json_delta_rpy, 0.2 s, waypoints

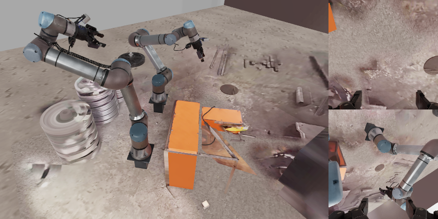R -228 -111 867, 59 62 -52, -41 78 47, 65. L 372 375 565, 48 -1 -88, 2 100 0, 87. Camera 323 -1161 1316, -14 74 -65, 98 18 0

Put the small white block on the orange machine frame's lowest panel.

{"right": {"position": {"x": -42.9, "y": -23.4, "z": -28.9}, "rotation": {"roll": 3.2, "pitch": 5.1, "yaw": 4.1}}}
